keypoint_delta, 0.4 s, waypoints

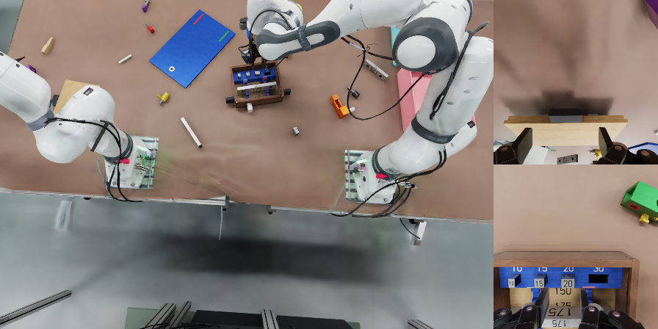R 52 927 640, 1 100 0, 99 -1 15, 35. L -882 949 522, 69 71 -14, 19 0 98, 73. Camera 1035, 0 98 22, 100 0 0

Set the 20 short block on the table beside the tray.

R502530498504500501496500499 L501500500498502504496501496
